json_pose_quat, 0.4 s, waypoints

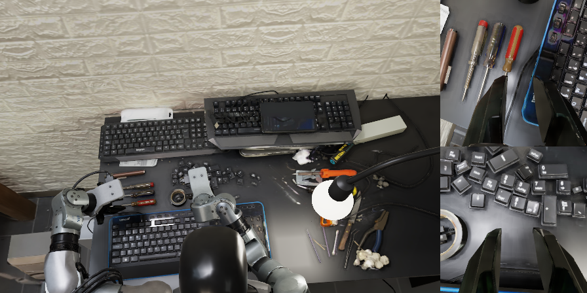R 331 53 42, 62 7 -78, 17 -99 4, 26. L 276 276 97, 25 -48 -84, -94 -34 -8, 22. Camera -49 -10 1014, 48 1 -88, -2 -100 -2
{"right": {"position": [0.331, 0.053, 0.042], "rotation": [0.009, -0.940, -0.085, -0.330], "gripper": 0.026}, "left": {"position": [0.276, 0.276, 0.097], "rotation": [0.130, 0.780, -0.558, 0.252], "gripper": 0.022}}

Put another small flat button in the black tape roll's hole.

{"right": {"position": [0.353, -0.070, 0.047], "rotation": [-0.078, -0.907, 0.159, -0.382], "gripper": 0.027}, "left": {"gripper": 0.021}}
